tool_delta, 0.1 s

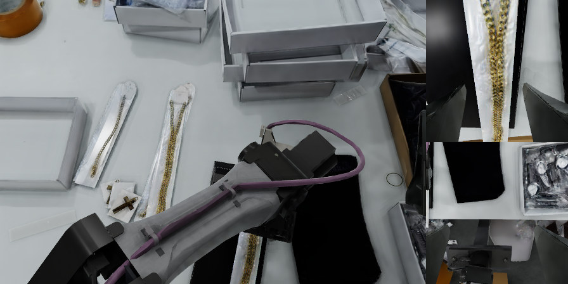R 265 400 148, 2 89 45, 100 -1 -4, 87. L 72 668 181, 1 98 19, 98 4 -22, 58. Camera 703, 0 88 47, 100 0 0

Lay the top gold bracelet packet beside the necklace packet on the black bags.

R500500500 L520477474497506500501
